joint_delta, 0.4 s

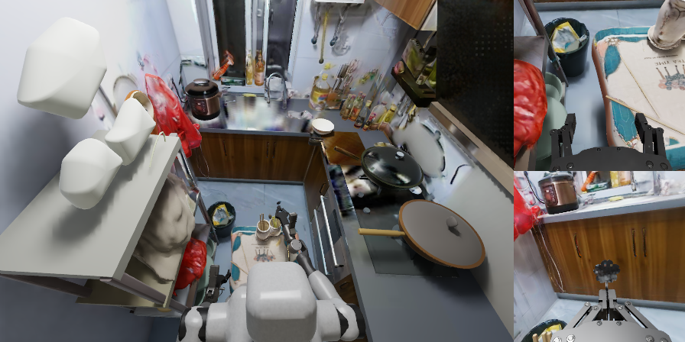R joints 13 18 -31 -75 30 -16 -8, 599 -121 283, 97 24 4, 25 -96 -13, 2. L joints 60 12 -1 -128 -9 13 -2, 256 218 185, 80 -12 -58, -13 -99 2, 72. Camera -45 64 1351, 66 -4 -75, -2 -100 3

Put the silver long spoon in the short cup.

R511468492611493418532498
